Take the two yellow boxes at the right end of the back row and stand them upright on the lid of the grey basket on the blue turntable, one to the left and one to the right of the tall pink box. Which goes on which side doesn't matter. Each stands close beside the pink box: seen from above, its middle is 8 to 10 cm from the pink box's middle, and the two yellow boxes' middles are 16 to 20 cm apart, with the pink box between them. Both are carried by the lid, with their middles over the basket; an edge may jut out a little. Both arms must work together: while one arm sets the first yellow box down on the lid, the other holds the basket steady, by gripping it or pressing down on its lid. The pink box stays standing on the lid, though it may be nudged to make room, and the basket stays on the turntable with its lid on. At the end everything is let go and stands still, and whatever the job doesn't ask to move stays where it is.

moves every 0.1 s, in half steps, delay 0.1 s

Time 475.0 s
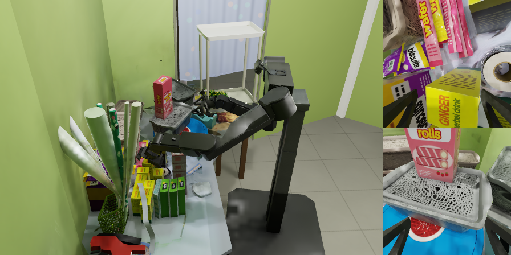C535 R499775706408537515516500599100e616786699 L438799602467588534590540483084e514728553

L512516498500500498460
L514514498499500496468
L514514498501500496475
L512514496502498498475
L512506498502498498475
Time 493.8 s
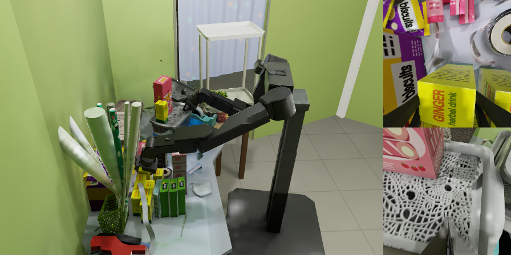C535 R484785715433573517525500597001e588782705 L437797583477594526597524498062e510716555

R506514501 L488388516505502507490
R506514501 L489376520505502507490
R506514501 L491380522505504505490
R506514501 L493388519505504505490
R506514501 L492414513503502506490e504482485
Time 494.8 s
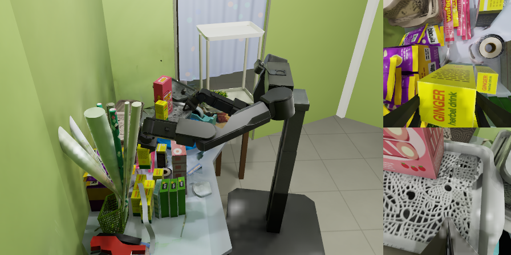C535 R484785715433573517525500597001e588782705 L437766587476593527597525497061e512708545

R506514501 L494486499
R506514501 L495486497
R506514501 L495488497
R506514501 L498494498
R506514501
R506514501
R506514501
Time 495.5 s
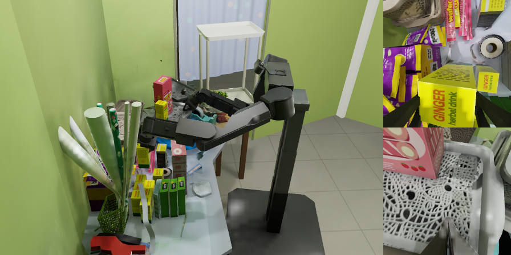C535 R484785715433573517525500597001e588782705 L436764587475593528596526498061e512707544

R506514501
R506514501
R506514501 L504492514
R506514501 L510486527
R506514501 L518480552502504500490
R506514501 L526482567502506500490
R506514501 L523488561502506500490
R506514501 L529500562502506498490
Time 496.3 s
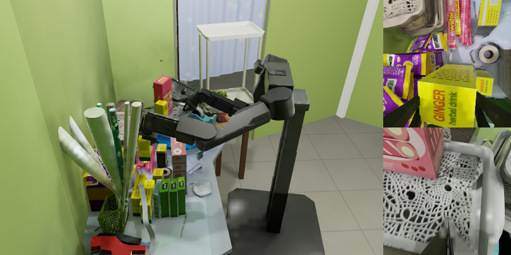C535 R484785715433573517525500597001e588782705 L438757594473592527596528498061e513708544

R506514501 L534504568
R506514501 L541504585500508498490
R506514501 L530506568500510500490
R506514501 L532508570500510498490
R506514501 L534510570
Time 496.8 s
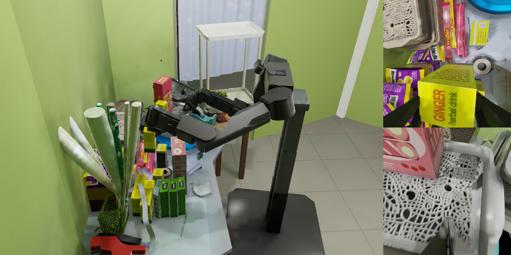C535 R484785715433573517525500597001e588782705 L443753606473592528596529498061e512711546

R506514501 L543510587502506498490
R506514501 L537514571502510498490
R506514501 L540516567499510496490
R506514501 L538512567497504496490
R506514501 L547510586499508496490
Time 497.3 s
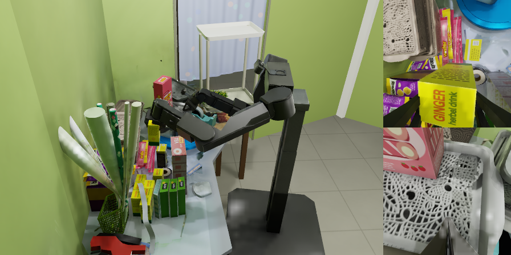C535 R484785715433573517525500597001e588782705 L448751618472592528596529499061e511713549

R506514501 L542514577501510496490
R506514501 L539514571499508496490e488494530
R506514501 L538514567497504496490e488490530
R506514501 L545510576496508499490
R506514501 L534494570500510500490
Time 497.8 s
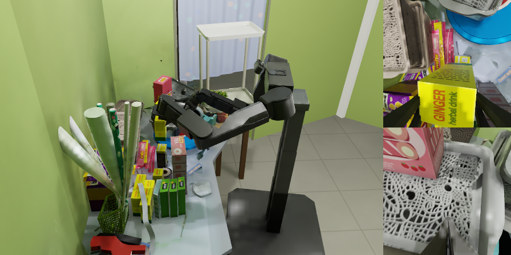C535 R484785715433573517525500597001e588782705 L455753632475593528596527498061e509713555

R506514501 L535492572500510500490
R506514501 L534496570e486482540
R506514501 L543496585500506498490e485478549
R506514501 L536498566498510500490
R506514501 L536500567500508500490
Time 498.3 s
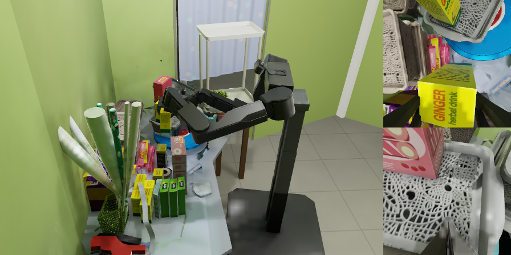C535 R484785715433573517525500597001e588782705 L462750647475592529596527496061e506711563

R506514501 L534504568
R506514501 L545504584498508498490e489478560
R506514501 L538504567500510498490e491470546
R506514501 L527502559496506501490
R506514501 L520506566
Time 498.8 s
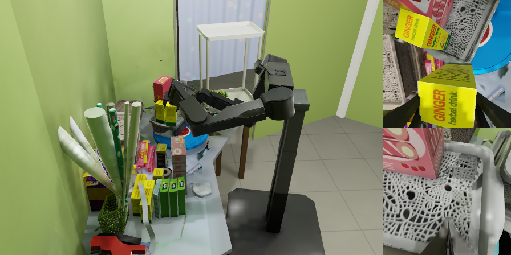C535 R484785715433573517525500597001e588782705 L468749661476592530596527493061e504707574

R506514501 L528508579
R506514501 L524512583498506500490e497480575
R506514501 L511514575e499474575
R506514501 L503514564
R506514501 L509514561498502498490
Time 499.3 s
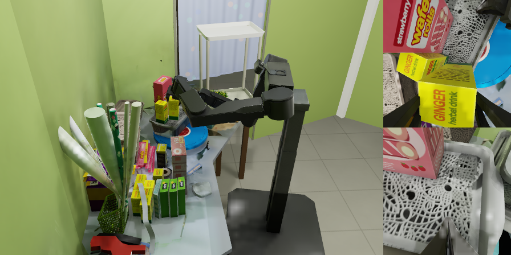C535 R484785715433573517525500597001e588782705 L471749677475592531596528492061e504704587

R506514501 L507518549
R506514501 L502516540
R506514501 L501512534
R506514501 L502510530e505482538
R506514501 L503508522e504480530
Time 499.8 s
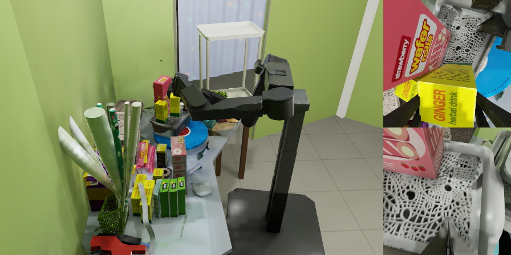C535 R484785715433573517525500597001e588782705 L472751687477592531596527492061e504703597

R506514501 L503508518
R506514501 L503508520
R506514501 L507512523498502498490
R506514501 L510510525
R506514501 L507510523
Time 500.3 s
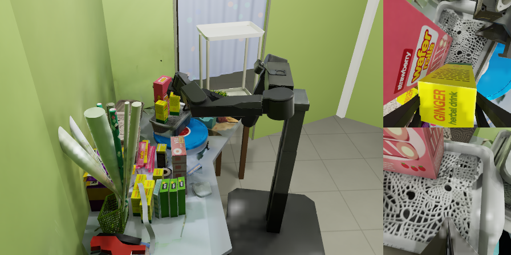C535 R484785715433573517525500597001e588782705 L472751690476592531596528492061e505701601

R506514501 L504508516
R506514501 L503506510
R506514501 L503506506
R506514501 L505508507
R506514501 L505508507
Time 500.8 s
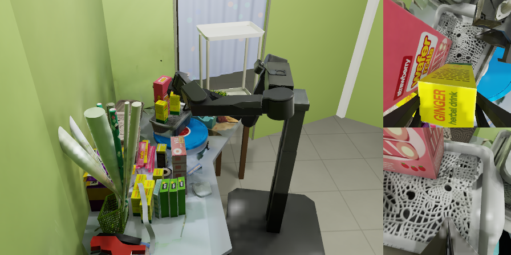C535 R484785715433573517525500597001e588782705 L472751692476592531596527491061e505701603

R506514501 L505506507
R506514501 L505502505
R506514501
R506514501
R506514501
R506514501
R506514501
R506514501
R506514501
R506514501
R506514501 L500506498
R506514501 L502512498498500498490
R506514501 L501524496498498498490
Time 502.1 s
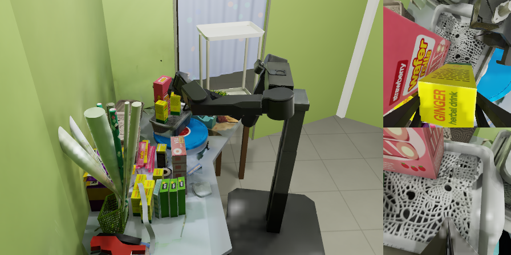C535 R484785715433573517525500597001e588782705 L473752693477592530596527491060e506701604

R506514501 L503534495497496496490
R506514501 L505542493495496497490
R506514501 L507548493495496497490
R506514501 L507546493
R506514501 L505540495
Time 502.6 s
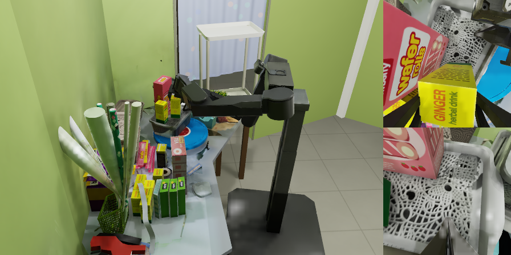C535 R484785715433573517525500597001e588782705 L473757692477593528596526493060e506703605

R506514501 L501530496
R506514501 L501524496
R506514501 L499518496498500498519
R506514501 L499514496498500498519
R506514501 L499512496498498498516
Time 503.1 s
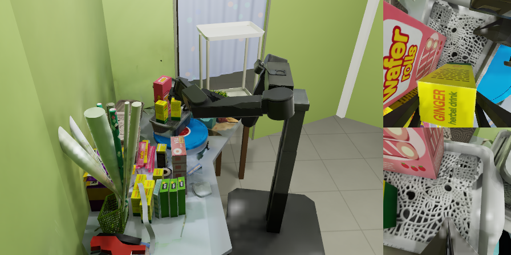C535 R484785715433573517525500597001e588782705 L473761692478594527596525493068e506705605

R506514501 L502510498
R506514501 L502510500
R506514501 L504510499
R506514501 L504510497
R504512501 L502498498
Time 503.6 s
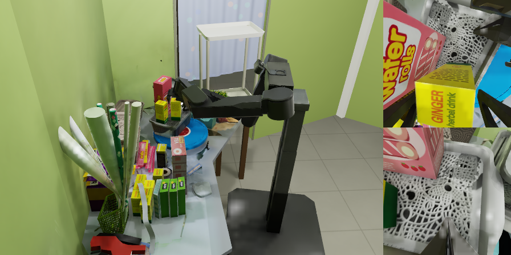C535 R484785715433573517525500597001e588782705 L473762692478594527597525493077e506705605

R504510501 L500486498
R502504502 L498466498
R498498502 L497452494
R500486502500500500507 L497440482
R502474502501498504507 L496426470
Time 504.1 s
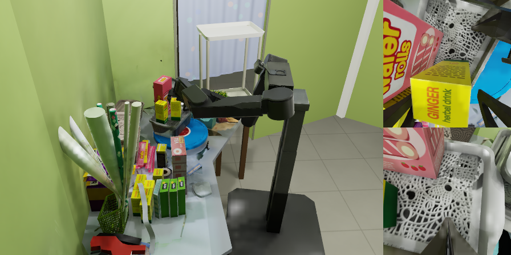C535 R484785715434573517525500597001e588782705 L475760691479595524597523492077e506704604

R512458498501496510518 L490434445
R520444495502494516516 L483446426e484462417
R515440492503494518509 L489460441e490462433
R506428487503494522517 L487464437501502510500
R505420481503494524516 L496472434503502508500
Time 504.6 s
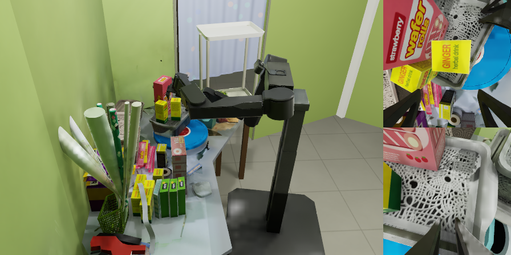C535 R489783714432572516522500597022e592783706 L474749680478594526597524493077e504698592

R507428481503494522509 L496480430
R500436472503494522514 L489482427503500506500
R490436461503492524513 L494482428505502507500e504482419
R487438453501492522508 L493482422505500509500e508480414
R486440447503492522513 L488482415502498512500
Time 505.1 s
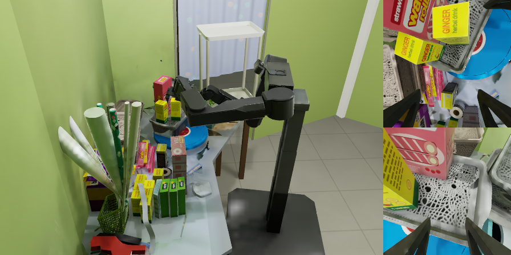C535 R491774711424564514518500598046e595783706 L473746665475592530596528493077e504697576

R481440438501492522512 L492484418504500512500
R482444434499490520507 L495486422503500510500
R486450458500494516500 L496490448501500506500
R487452466500496516510 L498490460503500506500
R487450466501496518510 L498488462503502506500
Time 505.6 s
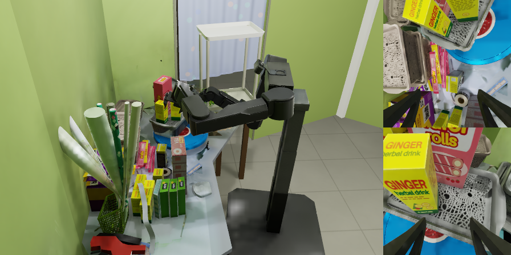C535 R488770702419557512514499599060e594784702 L470745650469590531594535494077e506695559

R486450458498494516506 L497488454503500506500
R489452463498496514500 L489490453503496506500
R490454471500498514500 L495490464
R491454477498498514500e484498498 L499490478
R491456477498496514505e484496502 L497490480
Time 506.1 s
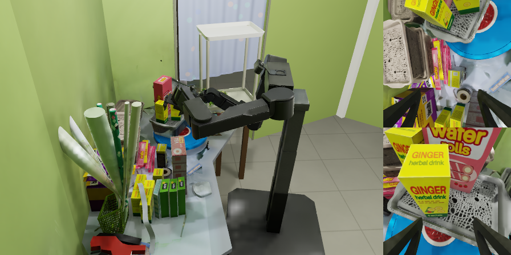C535 R487768697416554511512499599068e593785700 L470744643466589532593537494077e508695553

R489454479502496514505 L497490478503500504500
R491454481500496512500 L496488472
R491454481498496514500 L496490470503498504500
R491454483500498514500 L497488476
R492456485500498512500 L497490482
